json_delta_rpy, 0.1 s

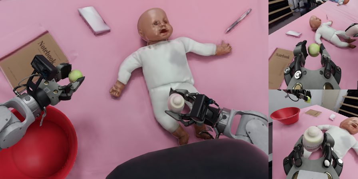R 341 -110 149, 52 84 -17, 85 -53 -2, 62. L 464 161 200, 54 -77 -35, -79 -61 12, 41. Camera 189 32 1038, 23 -4 -97, -17 -99 0

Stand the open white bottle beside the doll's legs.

{"right": {"position": {"x": -1.4, "y": -13.2, "z": -2.8}, "rotation": {"roll": -0.2, "pitch": 0.0, "yaw": -0.4}, "grip": 0.17}, "left": {"position": {"x": 8.5, "y": 10.7, "z": -6.7}, "rotation": {"roll": 0.6, "pitch": 0.6, "yaw": 3.1}, "grip": 0.00}}
